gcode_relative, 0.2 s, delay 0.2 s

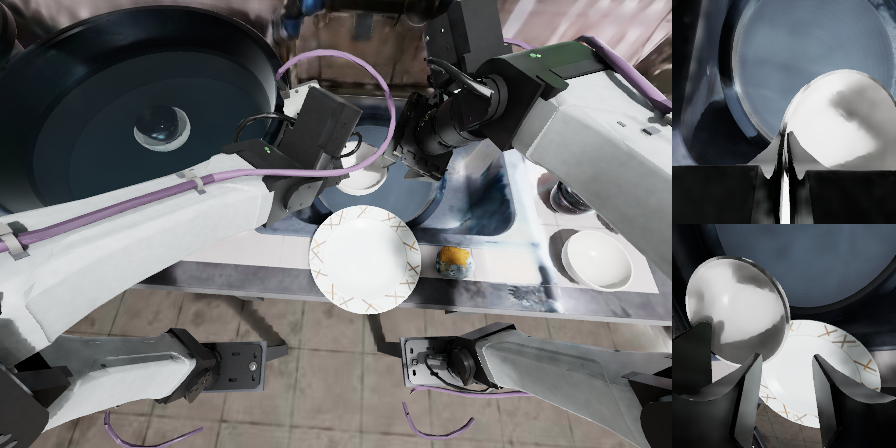R 313 -116 363, 46 12 -88, -33 -90 -29, 41. L 345 4 316, 75 -11 -65, 9 -96 27, 2. Camera 42 4 752, 39 -2 -92, -2 -100 2

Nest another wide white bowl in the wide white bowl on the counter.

T1 G91 G1 X2.6 Y1.4 Z-6.3 A-0.2 B0.1 C-0.1 S41.5
T2 G91 G1 X0.0 Y0.0 Z0.0 A0.0 B0.0 C0.0 S0.0
